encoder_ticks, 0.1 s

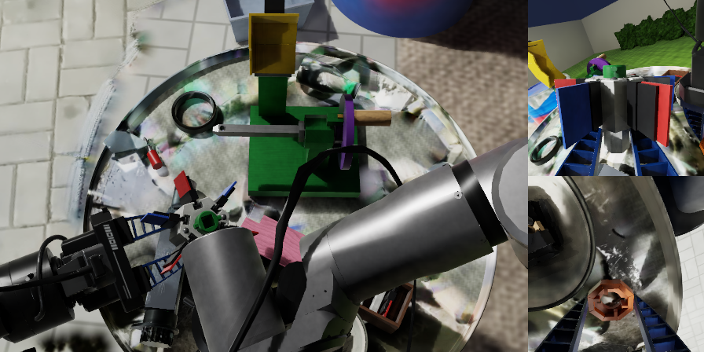R joints -103 -19 97 -104 96 -62 -41, 227 66 15, 0 0 -100, -87 49 0, 56. L joints -15 74 -51 -102 15 -40 74, 348 133 115, 44 -90 -9, -88 -40 -26, 30. Camera 126 34 797, 41 1 -91, 3 -100 0
876,1833,3152,863,3139,1340,1584,56,1875,2893,1464,889,2216,1597,2888,30

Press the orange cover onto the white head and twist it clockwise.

860,1818,3136,847,3119,1328,1583,15,1875,2893,1464,889,2216,1597,2888,0
